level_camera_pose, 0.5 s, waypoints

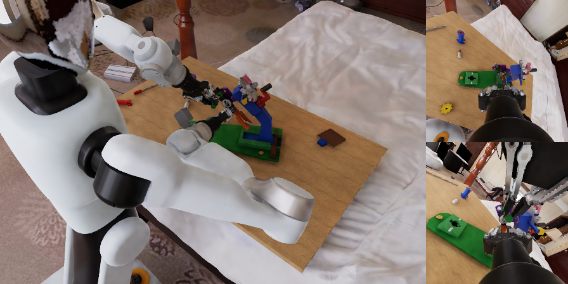R 67 756 934, 51 23 83, 65 -73 -20, 20. L 5 700 897, 55 77 32, 84 -50 -23, 16. Camera 1003, 0 70 72, 100 0 0
R517689484551523583565427480020 L501675474555577532584450477016

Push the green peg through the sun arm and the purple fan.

R517689484551523583565427480000 L502675478555577532584451476000
